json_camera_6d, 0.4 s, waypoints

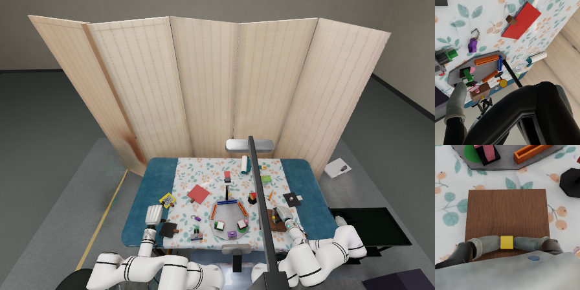R 361 469 1139, -49 57 66, 10 -71 70, 14, tips 2 97 111, -11 114 140, -15 84 77, -31 79 71, -50 84 67. L -294 384 1038, 69 4 72, -17 -96 21, 102, tips 35 67 144, 43 157 141, 39 79 81, 55 75 68, 71 79 61. Camera 1216, -1 -70 -72
{"right": {"position": [0.361, 0.469, 1.139], "rotation": [-0.865, -0.409, -0.289, 0.103, -0.711, 0.696], "gripper": 0.014, "thumb": [0.002, 0.097, 0.111], "index": [-0.011, 0.114, 0.140], "middle": [-0.015, 0.084, 0.077], "ring": [-0.031, 0.079, 0.071], "little": [-0.050, 0.084, 0.067]}, "left": {"position": [-0.294, 0.384, 1.038], "rotation": [-0.700, 0.269, 0.661, -0.169, -0.962, 0.213], "gripper": 0.102, "thumb": [0.035, 0.067, 0.144], "index": [0.043, 0.157, 0.141], "middle": [0.039, 0.079, 0.081], "ring": [0.055, 0.075, 0.068], "little": [0.071, 0.079, 0.061]}}

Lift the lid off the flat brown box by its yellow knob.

{"right": {"position": [0.361, 0.463, 1.133], "rotation": [-0.870, -0.404, -0.284, 0.103, -0.711, 0.696], "gripper": 0.000, "thumb": [0.002, 0.097, 0.111], "index": [-0.011, 0.114, 0.140], "middle": [-0.015, 0.084, 0.077], "ring": [-0.031, 0.079, 0.071], "little": [-0.050, 0.084, 0.067]}, "left": {"position": [-0.294, 0.384, 1.038], "rotation": [-0.700, 0.269, 0.661, -0.169, -0.962, 0.213], "gripper": 0.102, "thumb": [0.035, 0.067, 0.144], "index": [0.043, 0.157, 0.141], "middle": [0.039, 0.079, 0.081], "ring": [0.055, 0.075, 0.068], "little": [0.071, 0.079, 0.061]}}
